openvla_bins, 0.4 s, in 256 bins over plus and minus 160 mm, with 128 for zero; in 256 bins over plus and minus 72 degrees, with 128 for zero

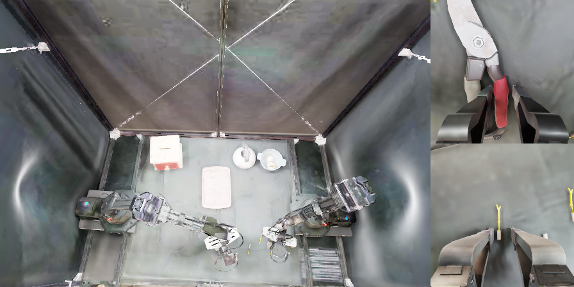R 265 491 1137, -21 80 56, -94 -32 12, 21. L 25 448 1155, -2 43 90, 93 -32 17, 25. Camera 1247, 2 -44 -90

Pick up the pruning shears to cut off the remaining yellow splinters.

129 127 128 128 128 128 82 129 127 125 128 128 128 103
